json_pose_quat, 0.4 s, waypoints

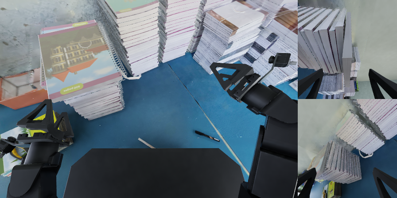R 469 -174 489, 81 56 -16, 28 -61 -74, 99. L 371 281 445, 100 6 2, -1 -6 100, 79. Base. Camera 218 27 779, 49 0 -87, 0 -100 0
{"right": {"position": [0.469, -0.174, 0.489], "rotation": [0.431, -0.755, 0.095, -0.486], "gripper": 0.099}, "left": {"position": [0.371, 0.281, 0.445], "rotation": [0.474, 0.494, 0.498, 0.532], "gripper": 0.079}, "base": [0.000, 0.000, 0.000]}

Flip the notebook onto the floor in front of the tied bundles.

{"right": {"rotation": [0.432, -0.754, 0.094, -0.486]}, "left": {"position": [0.405, 0.279, 0.435], "rotation": [0.467, 0.474, 0.531, 0.524], "gripper": 0.080}}
